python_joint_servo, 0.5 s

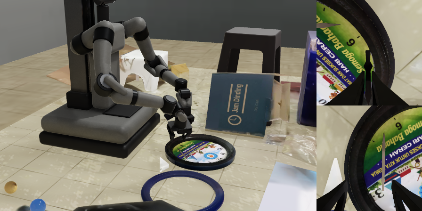R joints -26 38 -46 -92 -30 -10 -76, 400 -79 115, -21 28 -94, 77 64 1, 59. L joints -12 34 -41 -106 -63 -14 -82, 388 80 90, 0 -1 -100, -59 81 -1, 9. Camera 894 -1642 881, -33 88 -34, 93 35 0
right.servo_j([-0.446, 0.661, -0.796, -1.609, -0.519, -0.168, -1.318])
right.gripper.move(0.059)
left.servo_j([-0.202, 0.596, -0.707, -1.845, -1.106, -0.239, -1.435])
left.gripper.move(0.009)

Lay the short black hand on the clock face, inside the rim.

right.servo_j([-0.459, 0.767, -0.800, -1.693, -0.463, -0.173, -1.324])
right.gripper.move(0.060)
left.servo_j([-0.265, 0.520, -0.734, -1.745, -1.098, -0.203, -1.425])
left.gripper.move(0.004)
